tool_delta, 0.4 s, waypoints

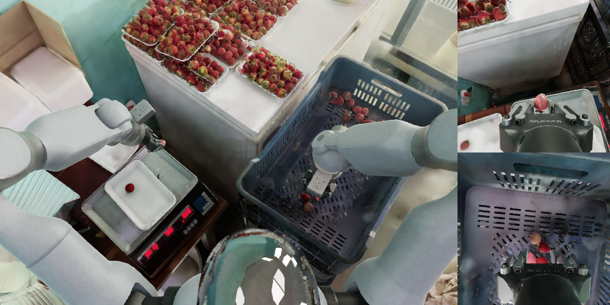R 232 1074 379, 0 100 -1, -85 0 53, 43. L -234 1030 537, 22 93 29, 62 10 -78, 26. Camera 1277, -2 90 44, 100 2 0

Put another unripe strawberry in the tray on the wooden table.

R500500500500500500501 L398372539506497500498
